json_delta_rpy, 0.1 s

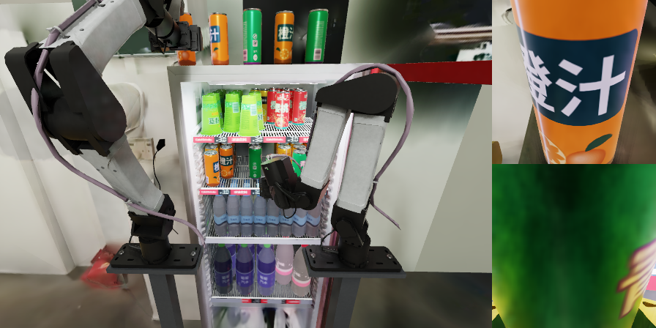R 257 -73 84, 96 4 -26, 6 -100 5, 54. L 310 207 497, 97 -1 -23, -1 -100 1, 79. Camera -413 -2 428, 92 3 -38, 3 -100 -1

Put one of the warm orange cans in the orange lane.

{"right": {"position": {"x": -0.2, "y": 1.5, "z": -2.3}, "grip": 0.14}, "left": {"position": {"x": 0.6, "y": -0.5, "z": 0.6}, "rotation": {"roll": -0.1, "pitch": -0.2, "yaw": -0.2}, "grip": 0.85}}
